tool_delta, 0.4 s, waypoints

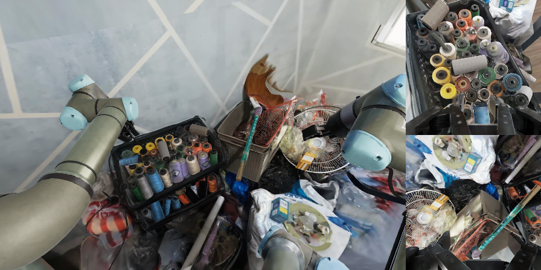R 369 503 458, -6 89 45, -100 -1 -10, 88. L -326 638 604, 34 94 5, 13 0 -99, 44. Camera 905, -2 72 69, 100 3 0

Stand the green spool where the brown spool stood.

L595476579494485507501
